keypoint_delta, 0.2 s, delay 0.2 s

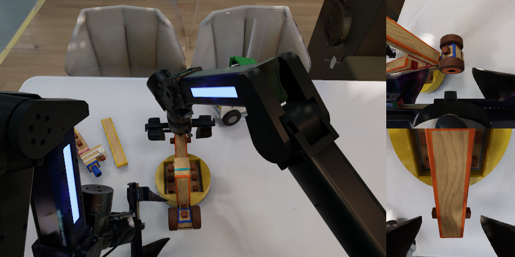R -33 612 484, -1 96 29, -100 0 -6, 82. L -63 614 253, 68 60 42, 6 52 -85, 78. Camera 702, 0 76 64, 100 0 0

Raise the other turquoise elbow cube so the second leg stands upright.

R500509503503502497494501496 L509508505501502494500499503
